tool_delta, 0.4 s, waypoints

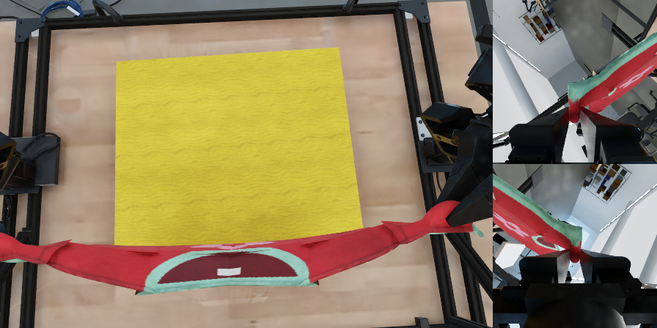R 172 312 28, -74 18 -64, 24 -83 -51, 12. L -218 318 2, 83 18 -52, 17 81 56, 12. Camera 812, -1 98 22, 100 1 0

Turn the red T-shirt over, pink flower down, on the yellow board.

R474399454543498460488 L475600453458498540488
